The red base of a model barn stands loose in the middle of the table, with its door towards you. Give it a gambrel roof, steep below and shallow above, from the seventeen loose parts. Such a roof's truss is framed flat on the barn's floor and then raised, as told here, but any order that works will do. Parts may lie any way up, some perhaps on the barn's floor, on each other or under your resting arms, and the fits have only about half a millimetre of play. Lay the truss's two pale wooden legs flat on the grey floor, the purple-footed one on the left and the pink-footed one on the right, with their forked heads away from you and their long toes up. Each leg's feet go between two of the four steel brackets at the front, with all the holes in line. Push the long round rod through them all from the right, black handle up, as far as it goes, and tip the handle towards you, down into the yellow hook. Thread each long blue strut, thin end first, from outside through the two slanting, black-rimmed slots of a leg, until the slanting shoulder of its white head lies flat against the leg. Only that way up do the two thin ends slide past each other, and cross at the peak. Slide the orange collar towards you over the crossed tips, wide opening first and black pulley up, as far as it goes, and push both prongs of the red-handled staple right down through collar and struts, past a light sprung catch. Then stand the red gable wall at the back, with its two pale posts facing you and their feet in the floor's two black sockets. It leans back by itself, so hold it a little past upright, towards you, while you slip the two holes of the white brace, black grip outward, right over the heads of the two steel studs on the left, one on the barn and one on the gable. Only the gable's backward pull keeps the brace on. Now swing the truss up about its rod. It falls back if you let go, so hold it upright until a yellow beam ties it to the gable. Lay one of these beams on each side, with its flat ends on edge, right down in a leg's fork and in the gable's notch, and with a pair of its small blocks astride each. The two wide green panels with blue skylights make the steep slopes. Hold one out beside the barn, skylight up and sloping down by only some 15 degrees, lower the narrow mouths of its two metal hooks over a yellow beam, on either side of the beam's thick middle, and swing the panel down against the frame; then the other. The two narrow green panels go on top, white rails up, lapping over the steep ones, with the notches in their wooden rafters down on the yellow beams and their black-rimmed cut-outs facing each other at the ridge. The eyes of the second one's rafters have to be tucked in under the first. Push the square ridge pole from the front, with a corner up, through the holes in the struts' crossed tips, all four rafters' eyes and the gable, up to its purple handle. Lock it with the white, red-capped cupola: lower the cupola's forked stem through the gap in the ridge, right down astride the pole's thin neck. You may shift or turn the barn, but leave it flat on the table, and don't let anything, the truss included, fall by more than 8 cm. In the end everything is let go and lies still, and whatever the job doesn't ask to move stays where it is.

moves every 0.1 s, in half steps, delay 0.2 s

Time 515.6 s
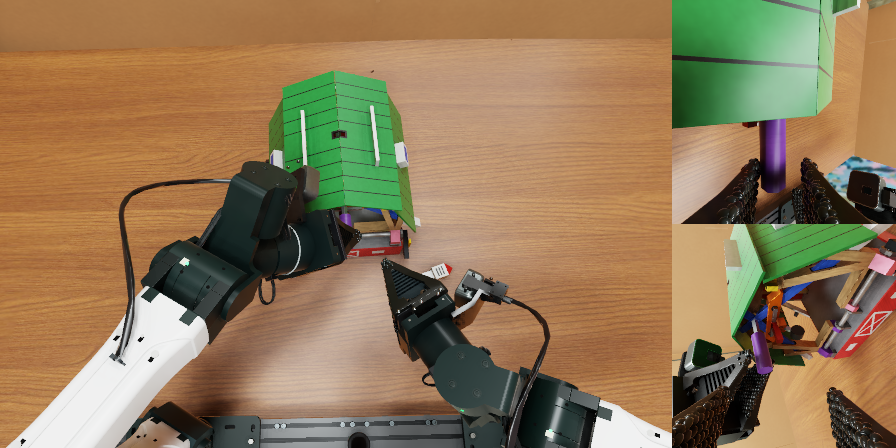C569 R516645286454533582519594473060 L504646297566568533571429504026

L497518471
L496518482
L496518482
L496518482496500501481
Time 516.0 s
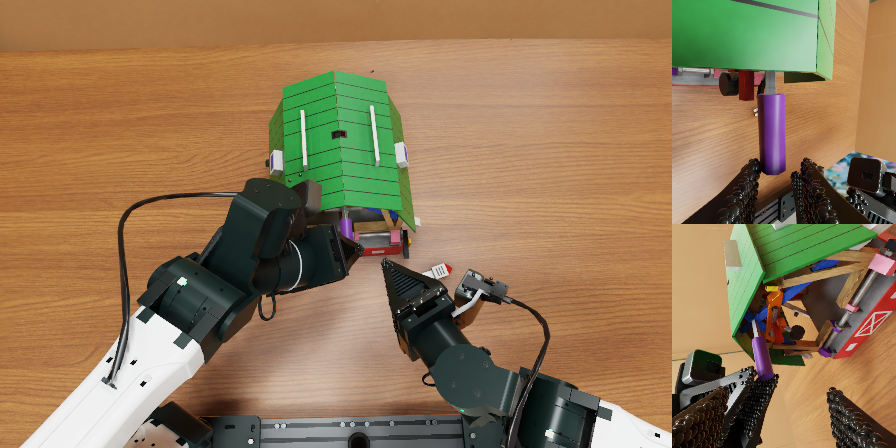C569 R516645286454533582519594473060 L505646294566568532571429504026

L496518482496500501481
L498510487497502501492
L499510491497502501492
L500510494497502501492
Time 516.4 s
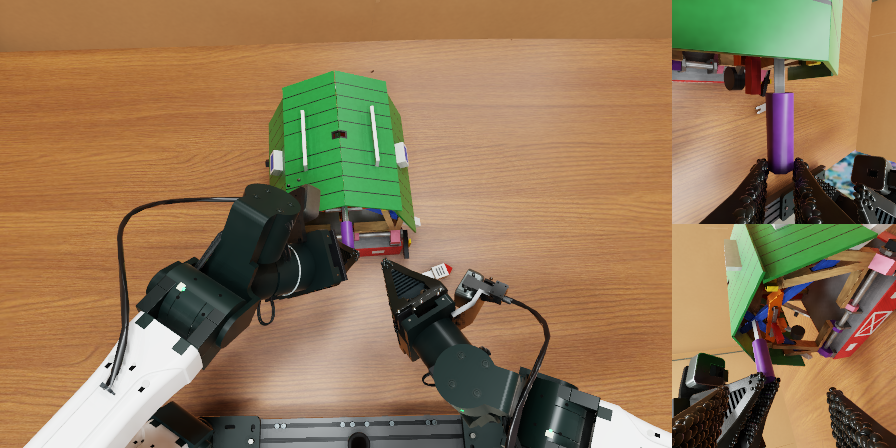C569 R516645286454533582519594473060 L504647293566568532571430504015

L499508502
L498508512
L498508516
L500508519
L499506521
L500506523
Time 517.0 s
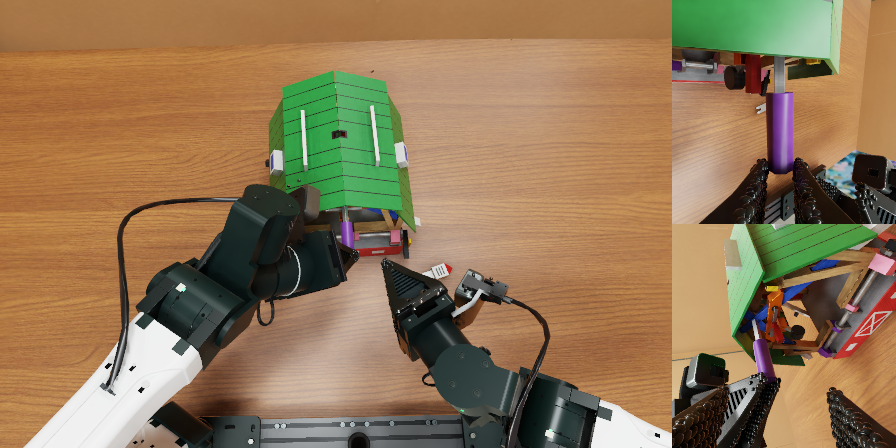C569 R516645286454533582519594473060 L504647293566568532571430504015

L500506525
L500504525
L500504525
L500506525
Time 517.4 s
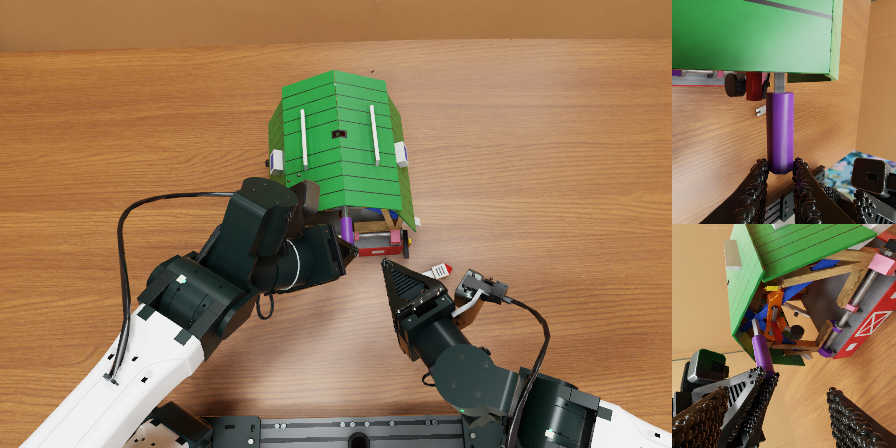C569 R516645286454533582519594473060 L504647295566568531571429504015

L500506525
L499504527
L497504527499498502490
L496504528
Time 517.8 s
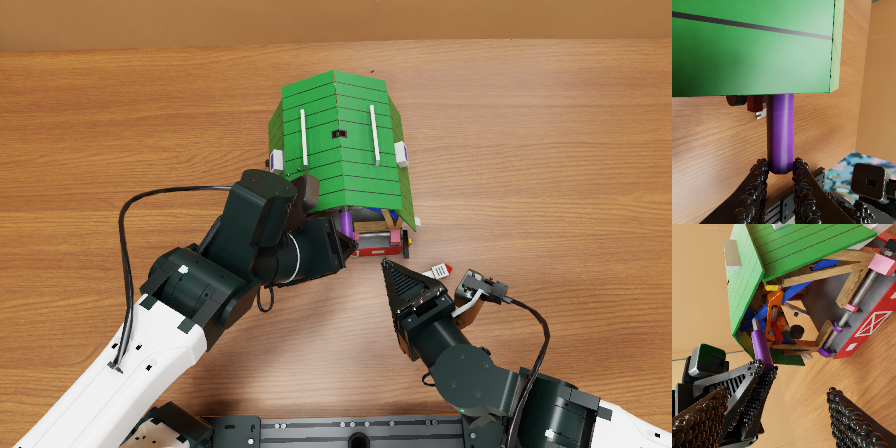C569 R516645286454533582519594473060 L504647297566568531571429504015

L495504526
L495504526
L496504524
L496504524
